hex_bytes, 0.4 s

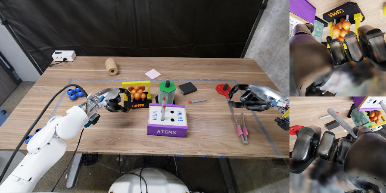R 318 437 386, -71 66 24, -31 2 -95, 8, tips -17 -151 236, -17 -170 237, -3 -138 146, 20 -138 142, 36 -148 131. L -74 516 438, 64 75 16, -8 -14 99, 38, tips -32 143 230, -32 189 231, -6 148 137, 11 154 131, 27 162 117. Camera 631, -1 73 68, 100 1 0

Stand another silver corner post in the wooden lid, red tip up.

64B83B9B3828648828FFF80080080080080080080080080080080080080080080080080080080080080093F800800800800800800800800800800800800800800800
